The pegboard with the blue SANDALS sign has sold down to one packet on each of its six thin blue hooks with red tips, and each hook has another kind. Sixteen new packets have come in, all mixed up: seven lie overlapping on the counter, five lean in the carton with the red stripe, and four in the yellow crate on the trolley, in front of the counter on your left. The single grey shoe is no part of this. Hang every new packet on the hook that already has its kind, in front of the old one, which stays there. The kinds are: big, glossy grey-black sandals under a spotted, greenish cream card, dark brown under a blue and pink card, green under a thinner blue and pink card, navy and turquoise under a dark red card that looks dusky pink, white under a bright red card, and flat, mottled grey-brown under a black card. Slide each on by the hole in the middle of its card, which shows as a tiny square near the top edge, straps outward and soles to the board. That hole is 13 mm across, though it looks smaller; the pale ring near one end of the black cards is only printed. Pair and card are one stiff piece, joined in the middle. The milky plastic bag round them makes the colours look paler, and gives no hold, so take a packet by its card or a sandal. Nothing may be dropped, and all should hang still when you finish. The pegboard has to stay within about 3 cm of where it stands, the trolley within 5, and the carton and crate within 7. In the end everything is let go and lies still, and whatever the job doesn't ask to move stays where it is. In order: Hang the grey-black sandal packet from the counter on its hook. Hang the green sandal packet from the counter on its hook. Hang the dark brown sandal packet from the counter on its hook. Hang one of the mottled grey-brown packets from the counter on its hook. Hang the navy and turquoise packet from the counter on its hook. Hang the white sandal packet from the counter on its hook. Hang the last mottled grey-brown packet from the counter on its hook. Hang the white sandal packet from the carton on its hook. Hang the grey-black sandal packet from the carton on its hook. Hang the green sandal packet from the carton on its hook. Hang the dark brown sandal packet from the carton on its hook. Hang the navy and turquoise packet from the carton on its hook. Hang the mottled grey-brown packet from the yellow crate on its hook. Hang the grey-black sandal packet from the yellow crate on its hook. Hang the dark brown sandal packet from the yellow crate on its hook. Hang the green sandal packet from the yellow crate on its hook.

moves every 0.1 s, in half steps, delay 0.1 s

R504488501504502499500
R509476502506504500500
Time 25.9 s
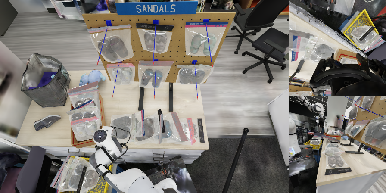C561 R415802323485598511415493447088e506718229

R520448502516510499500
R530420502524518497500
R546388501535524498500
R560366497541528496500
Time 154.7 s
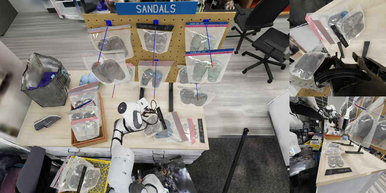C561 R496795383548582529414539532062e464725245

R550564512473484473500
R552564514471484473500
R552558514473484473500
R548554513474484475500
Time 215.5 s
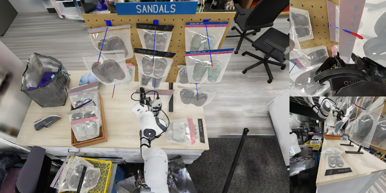C561 R479751404484527595497596472050e498716242

R498500530
R498500528
R499500523
R499500523
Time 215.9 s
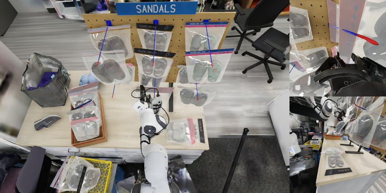C561 R479751408484527595497596472050e499716246

R499502523
R499502523
R498504521
R498502515499500498523
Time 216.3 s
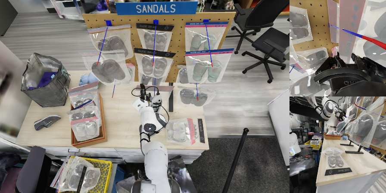C561 R479751411484527595497596472050e499716249

R499502511499500498523
R498502507499500498523
R499504502500500500516
R498510501498500501508
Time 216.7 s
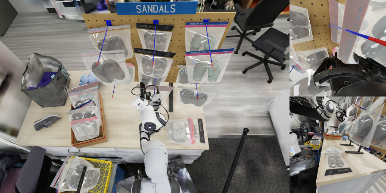C561 R479750412484526595498596473069e499716250

R498512501
R498512501
R498510501
R498506499
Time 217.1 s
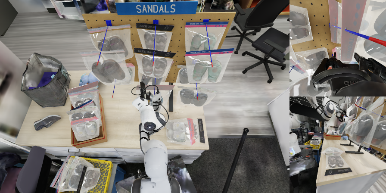C561 R479751413484527595498596473074e499716251

R498504499
hold
hold
hold
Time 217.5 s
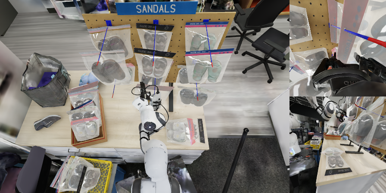C561 R479751413484527595498596472074e499716251

hold
hold
hold
hold
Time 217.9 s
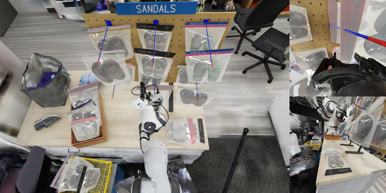C561 R479751413484527595498596472074e499716251

hold
hold
hold
hold
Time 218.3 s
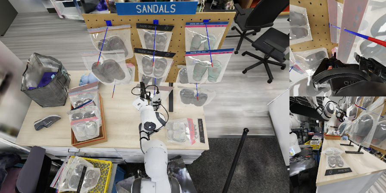C561 R479751413484527595498596472074e499716251

hold
hold
hold
hold
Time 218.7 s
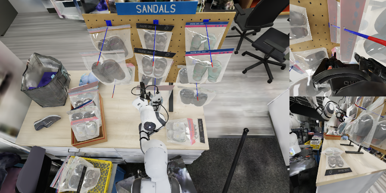C561 R479751413484527595498596472074e499716251

hold
hold
hold
hold
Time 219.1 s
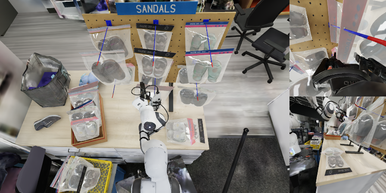C561 R478751413484527595497596472074e499716251

hold
hold
hold
hold
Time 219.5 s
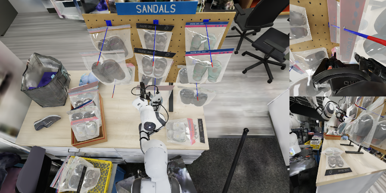C561 R478751413484527595497596472074e499716251

hold
hold
hold
hold
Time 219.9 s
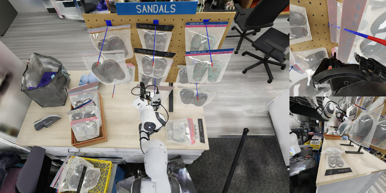C561 R478751413484527595497596472074e499716251

hold
hold
hold
hold
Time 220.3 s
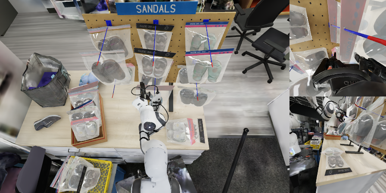C561 R479751412484527595497596472074e499716251

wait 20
R500500492
R500500485
R497498463
R495498443
R495498420
R495498401
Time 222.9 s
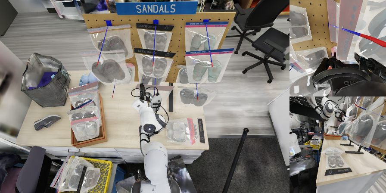C561 R478752409484527595497596472073e499716247

R497498405
R501506399498504501500
R505514398496506501500
R505516413494506502500
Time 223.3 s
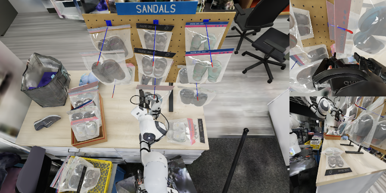C561 R477751396484527595497596472073e498717234

R516532422489512505494
R527546429483518507494
R542564444478526511494
R549572456476530511500
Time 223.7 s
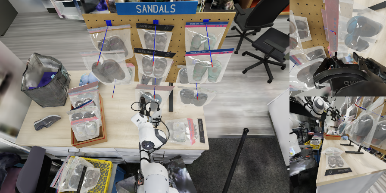C561 R480757385489533594492594466067e498720222

R543556470480524510500
R548554479481526512500
R556552483481528512500
R549544489484526511500
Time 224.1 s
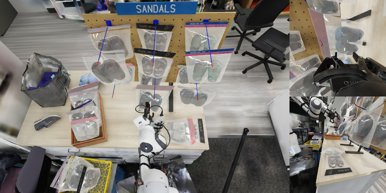C561 R488767380500544590482589457066e498722216

R560540490484528511500
R573538493484530511500
R570532496486528510500
R577530498488530510500
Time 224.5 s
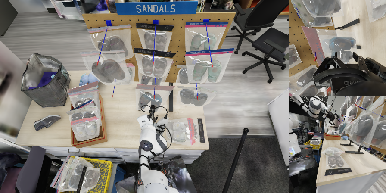C561 R496774378510552585470583453066e498722215

R582530501488532510500
R582530502488530510500
R584530508488530510500
R583532513489530512500
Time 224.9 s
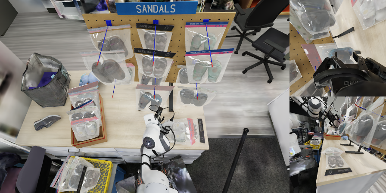C561 R509779376520558579459578453066e496722215

R580532518489530512500
R582534521489530512500
R583536525487532512500
R579536526486530510500
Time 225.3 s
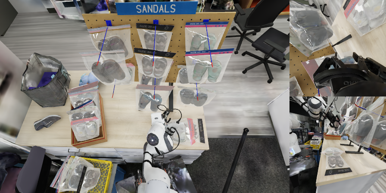C561 R521785375528564572447572456066e494721219

R579540526486530510500
R577546527486530510500
R573546526489530512500
R572552524489530512500
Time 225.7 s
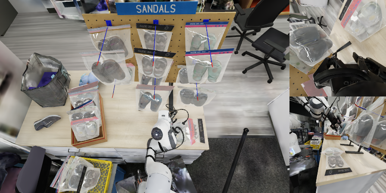C561 R533792375535570562437567461066e494719225

R574556524489532512500
R571556522488530510500
R571558520490530509500
R571562520490532509500
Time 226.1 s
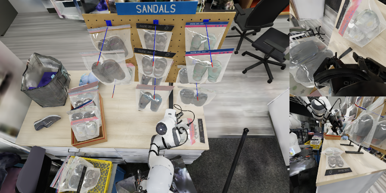C561 R544800374540576552427560468066e494717234

R566562520492530509500
R566566520492532509500
R563566521492530509500
R556562521493528506500
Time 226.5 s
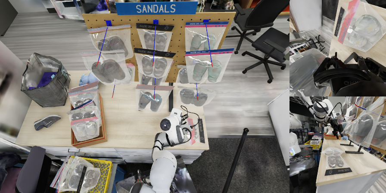C561 R555811372544580540418555481066e497716243

R542546523495520506500
R534540523495516506500
R530534522497514503500
R527530521497514503500
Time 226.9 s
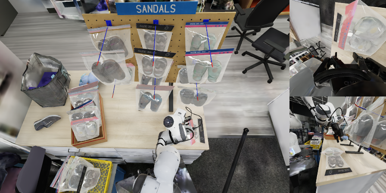C561 R560817372546583533415552488066e500716250

R523528520499512502500
R519526521499508502500
R515520521498506501500
R515518521498504501500
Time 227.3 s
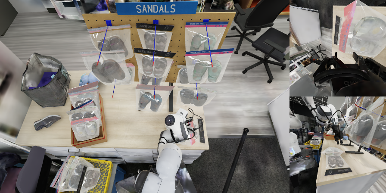C561 R563821371547583529414551493066e502716253

R513518521498504501500
R513518521499506502500
R512518519
R508512520
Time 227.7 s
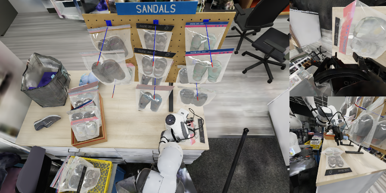C561 R565823371547584527413550496066e504717255

R506508521
R504504522
R504504522
R504504520
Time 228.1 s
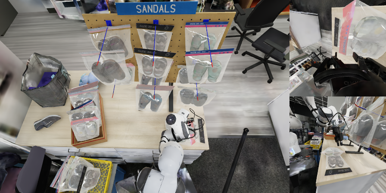C561 R566824371547584526413549497066e504717256

R503504518
R502504514
R500502508
hold
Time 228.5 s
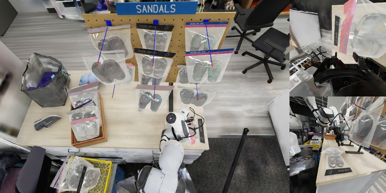C561 R566825373547584526413549496066e505717258

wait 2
R499498496
R499498496
R499498496
R499498496
R499498496
R499498496
R499498496
R502506499501500496500
R507514502500500494500
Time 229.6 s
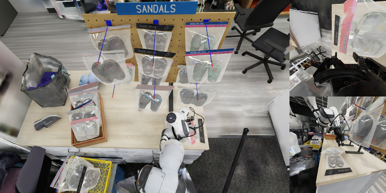C561 R566825374547584526413550496066e506717259

R514530506503502489500
R520548511503502489500
R522560516503502491500
R521562523
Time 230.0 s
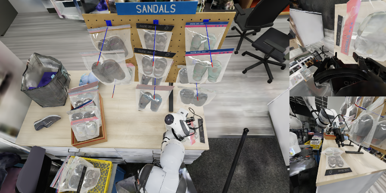C561 R569827373553580527417556496066e507718260

R519554530
R515538529
R513530530
R512526526
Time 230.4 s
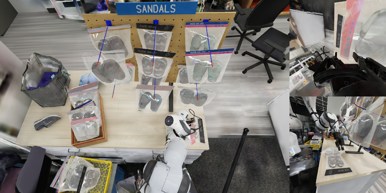C561 R571834374555579526419558497066e511719265

R511524524
R511526522
R510524520
R510526520
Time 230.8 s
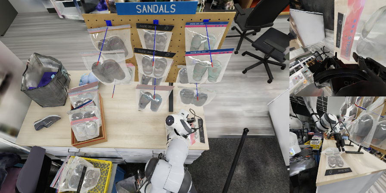C561 R573835376556579526419558497066e513720267

R510526520
R508522519503498503460
R505518517503498503460
R504514513503498503460
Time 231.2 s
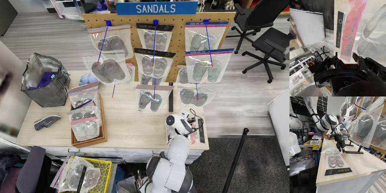C561 R574837377556579526419558497058e515720268

R502512512503498503460
R503510511503498503460
R503510511503500503460
R503508510503500503460
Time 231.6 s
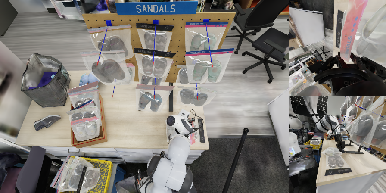C561 R574838377555579527419558497044e515721269

R500506508
R499504504
hold
hold
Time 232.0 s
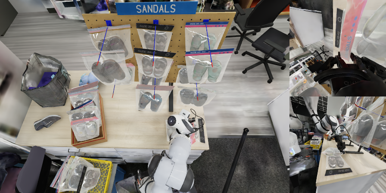C561 R575839378554579528418557497044e516721270

hold
hold
hold
hold
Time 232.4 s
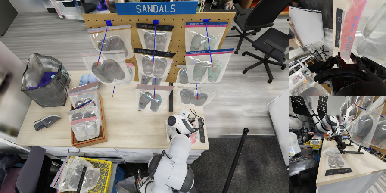C561 R574839378554579528418557497044e516721270

R494490500499500496490
R490482501498500492490
R485458500497500489490
R484436496498502486490
R473408493497498482490
R463384488498496478490
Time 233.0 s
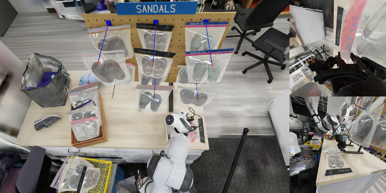C561 R573836380556577529420560496044e514721269

R438374481496490474490
R417376473494484473490
R406396464492480473490
R406414457492480473490
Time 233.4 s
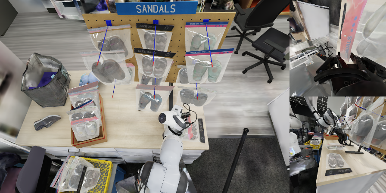C561 R564821384563570534427568493044e507718263

R411428456490480474490
R444450458492486480490
R445452462492484480490
R442452467493480477490
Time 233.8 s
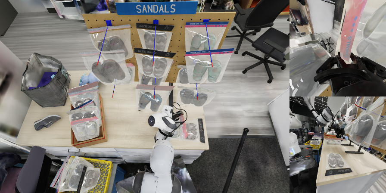C561 R550812383565565540434574486044e500716254

R431446471494478475490
R446454472496482478490
R443454471498482478490
R439452472497480476490
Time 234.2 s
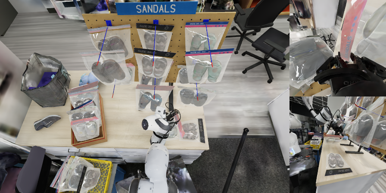C561 R540807383565560547441578480044e496716248

R428450476498476473490
R445458477498482478490
R443458475499482477490
R441458476501480477490
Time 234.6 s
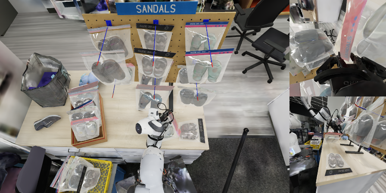C561 R529803383563555554449582476044e493717243

R429456480501478475490
R448464478502484479490
R444462479502482479490
R441462478504482478490
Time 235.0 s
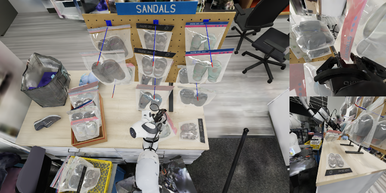C561 R518799383561550562458586472044e490717239

R429458480505480475490
R446466479504484480490
R444464479506484479490
R441462478508484477490
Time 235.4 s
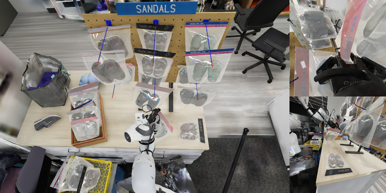C561 R506794383556544570468590470044e488718234

R429458480508482477490
R446466479506488479490
R446464479508486479490
R443462477508486479490
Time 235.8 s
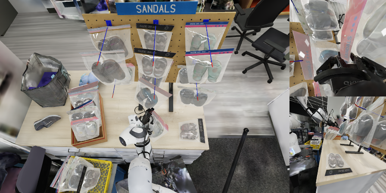C561 R495791383552539576476592469044e487719231

R433458478510482476490
R452464479509488481490
R448464478509486481490
R445462477511486480490
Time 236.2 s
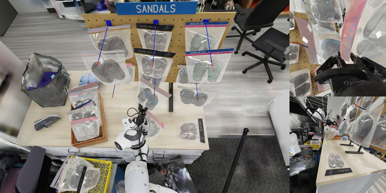C561 R484787382546533582484594471044e486719228

R433460478510482478490
R450466480509486481490
R446464481509484483490
R440464482512482484490
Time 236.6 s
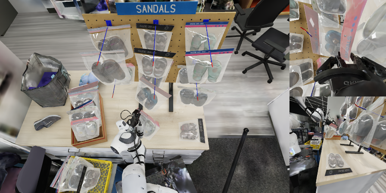C561 R472783381539527588493596473044e486720225

R428462482512478484490
R443468486511482486490
R440466487509482487490
R436464488509480489490
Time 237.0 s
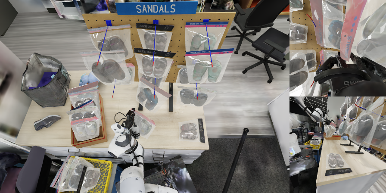C561 R463780380531523592499597476044e486721223

R421460488509474489490
R440466489507480489490
R438466489508480491490
R432466489508478491490
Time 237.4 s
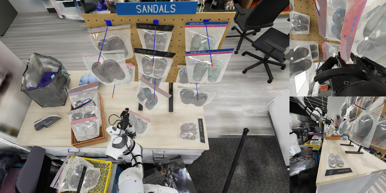C561 R452777379520519596504598479044e487721222

R419462489508474491490
R437468492506482492490
R435468492507480494490
R427470495505478494490
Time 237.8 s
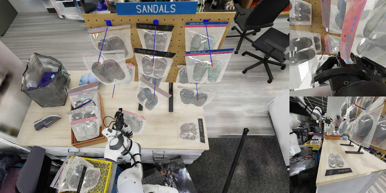C561 R441772377509517598508598483044e488721222

R415468494505474494490
R434476497503482495490
R431474500503482497490
R427472499501480498490
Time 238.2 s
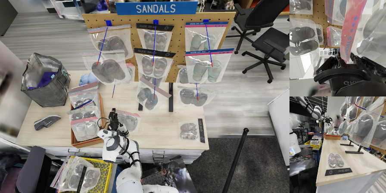C561 R430769376498515599510598485044e488720223

R416468498501476498490
R437472500501482498490
R437464504501482498490
R433456507501480498490
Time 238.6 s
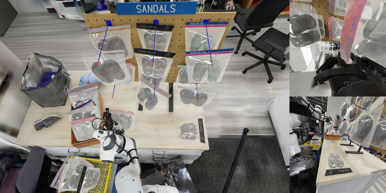C561 R419765375487515598511598486044e489719226

R443450513501482498490
R456446520501486498490
R477456521501492498490
R489466520501496496490
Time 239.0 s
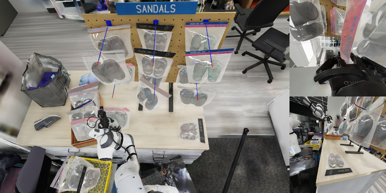C561 R411759376479515597510599487044e490719229

R496478514502498493490
R498486509502498491490
R502490506502500491490
R503492503502500491490
